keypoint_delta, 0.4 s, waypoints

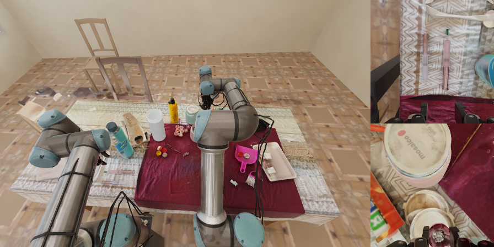R 137 831 820, 10 99 -10, -72 0 -70, 29. L -414 697 365, 21 98 0, 0 0 100, 38. Camera 929, -2 77 64, 100 3 0

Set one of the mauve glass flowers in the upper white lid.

R505556494477500480519500520 L500500500501500495500500504
